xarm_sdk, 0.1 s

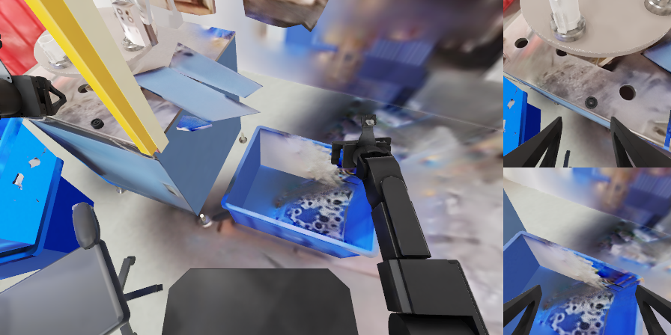R 602 -268 566, 83 -7 -55, 0 -99 12, 99. L 568 441 769, 71 7 -70, 9 -100 -1, 51. Base. Camera 218 23 1093, 50 0 -87, 0 -100 0
right.set_servo_cartesian([601.8, -268.0, 565.9, 167.3, -55.4, 10.4])
right.set_gripper_position(844)
left.set_servo_cartesian([568.1, 441.2, 768.7, -178.9, -45.4, 4.1])
left.set_gripper_position(430)
base.move(0.0, 0.0, 0.0)

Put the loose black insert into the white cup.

left.set_servo_cartesian([560.9, 438.2, 746.0, -178.8, -46.2, 5.6])
left.set_gripper_position(422)
